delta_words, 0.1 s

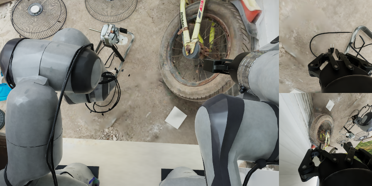R 232 561 239, 0 88 47, -100 -2 4, 88. L -182 1128 347, 0 100 0, -19 0 98, 26. Camera 1141, 0 96 27, 100 0 0

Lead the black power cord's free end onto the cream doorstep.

L close 26
